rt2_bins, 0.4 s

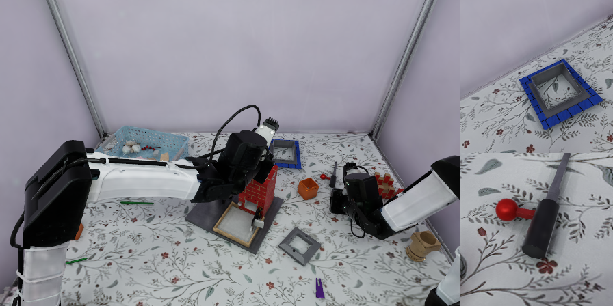R 379 -312 38, 84 -5 -54, -9 -99 -5, 39. L 364 -54 229, 87 -39 -29, -46 -85 -26, 35. Camera -184 17 678, 77 1 -64, 1 -100 -1

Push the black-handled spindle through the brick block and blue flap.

0 129 127 126 127 129 128 149 128 128 126 129 130 128 191
